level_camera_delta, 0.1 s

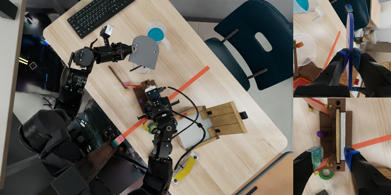R 29 893 44, -18 88 43, 92 0 39, 30. L -47 817 236, 84 47 28, 52 -84 -16, 5. Camera 1074, 0 100 6, 100 0 0

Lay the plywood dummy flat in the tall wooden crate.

R503518502500499500500 L500500500500500500495
